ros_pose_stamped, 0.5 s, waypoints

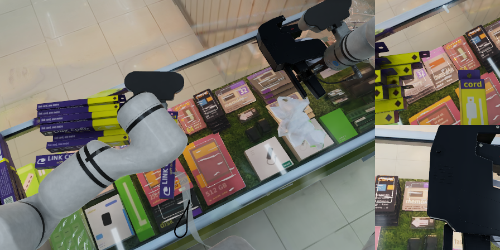R 386 -415 80, 32 -8 -94, 5 -99 11, 28. L 373 -34 72, 27 -15 -95, -46 -89 1, 24. Camera 118 43 743, 37 -18 -91, -43 -90 0
right_pose: {position: {x: 0.3856, y: -0.4152, z: 0.0797}, orientation: {x: 0.985, y: 0.033, z: 0.163, w: 0.048}}
right_gripper: {position: 0.0282}
left_pose: {position: {x: 0.3733, y: -0.0337, z: 0.0716}, orientation: {x: 0.960, y: -0.234, z: 0.150, w: 0.040}}
left_gripper: {position: 0.0240}

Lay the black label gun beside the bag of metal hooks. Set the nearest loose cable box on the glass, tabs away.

right_pose: {position: {x: 0.4034, y: -0.4651, z: 0.0580}, orientation: {x: 0.985, y: 0.026, z: 0.166, w: 0.045}}
right_gripper: {position: 0.0000}
left_pose: {position: {x: 0.3725, y: -0.0699, z: 0.0561}, orientation: {x: 0.986, y: -0.063, z: 0.153, w: 0.008}}
left_gripper: {position: 0.0000}
